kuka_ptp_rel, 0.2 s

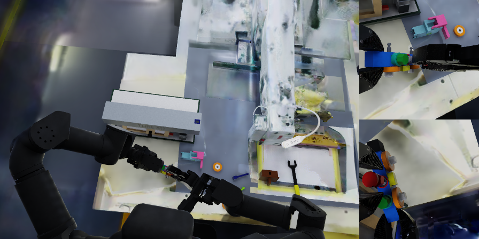R joints -43 -56 92 -122 44 14 18, 330 5 138, 37 69 -63, 33 54 78, 38. L joints -118 30 -148 -122 54 21 -9, 357 91 167, 8 -32 -95, -93 33 -19, 26. Camera 62 -41 1441, 37 2 -93, 9 -100 1

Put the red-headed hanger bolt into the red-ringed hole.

R: PTP_REL {A1 0.04, A2 0.07, A3 0.00, A4 -0.01, A5 -0.01, A6 0.03, A7 0.04}
R: GRIP(32.9)
L: GRIP(0.0)
